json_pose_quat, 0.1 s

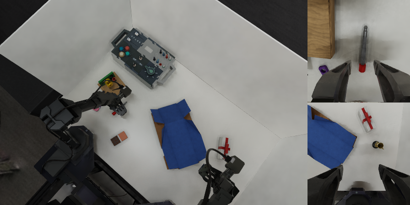R 298 -290 346, 26 0 -97, 2 -100 1, 67. L 265 269 47, -1 -1 -100, -10 -100 1, 42. Camera 205 -39 1269, 17 13 -98, 64 -77 1
{"right": {"position": [0.298, -0.290, 0.346], "rotation": [0.003, 0.991, 0.011, 0.131], "gripper": 0.067}, "left": {"position": [0.265, 0.269, 0.047], "rotation": [0.004, 0.999, -0.048, -0.005], "gripper": 0.042}}

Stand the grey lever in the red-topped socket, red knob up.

{"left": {"position": [0.264, 0.269, 0.042], "rotation": [0.004, 0.999, -0.048, -0.004], "gripper": 0.045}}
